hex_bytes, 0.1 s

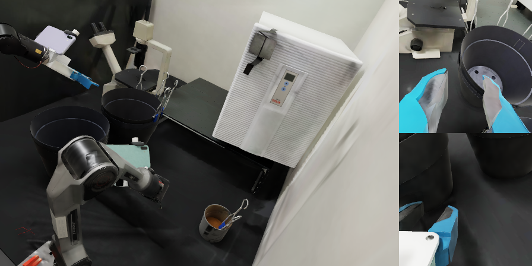R -131 711 678, -53 54 66, 83 17 53, 41. L -260 515 922, 61 52 59, 77 -21 -61, 34. Camera 775, 16 55 82, 96 -28 0

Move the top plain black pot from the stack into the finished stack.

800800800800800800AB47807FB7967A07F8830BA6
